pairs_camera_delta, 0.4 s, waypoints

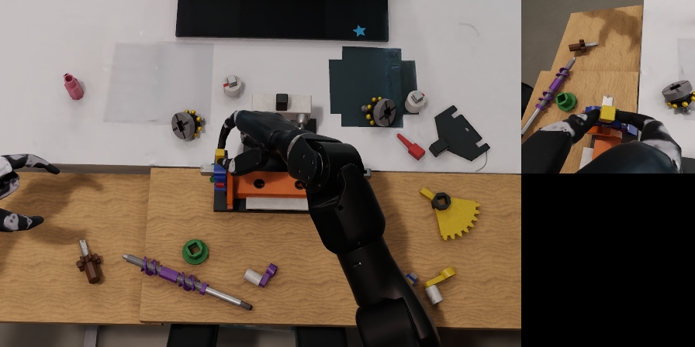R -60 -27 1073, -71 45 55, -12 -83 54, 13, tips 10 95 161, 10 134 175, -5 101 117, -19 108 113, -38 117 111. L -296 33 984, 81 33 48, 26 -94 21, 59, tips 9 93 160, 11 171 162, 26 112 111, 34 109 111, 57 108 108. Camera 1117, 0 -35 -94

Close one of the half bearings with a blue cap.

R: position x=+3 y=+13 z=+7 rotation rx=+19.4 ry=+0.6 rz=+0.1 grip=-13 index index_x=+0 index_y=+0 index_z=+0 | L: position x=+0 y=+0 z=+0 grip=+5 thumb thumb_x=+0 thumb_y=+1 thumb_z=+0 index index_x=+0 index_y=-1 index_z=+0 middle middle_x=+0 middle_y=+0 middle_z=+0
